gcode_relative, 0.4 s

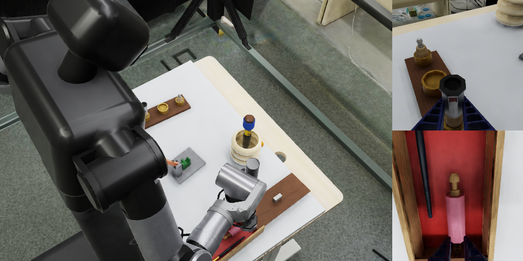R 283 -263 61, 0 0 -100, -6 100 0, 15. L 260 276 73, 83 -46 -30, -48 -88 1, 20. Camera -134 -641 1369, 32 47 -83, 83 -56 0

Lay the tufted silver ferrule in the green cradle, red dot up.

T1 G91 G1 X0.0 Y0.0 Z0.0 A0.0 B0.0 C0.0 S14.4
T2 G91 G1 X2.6 Y-44.5 Z24.1 A11.0 B8.4 C-6.1 S0.0
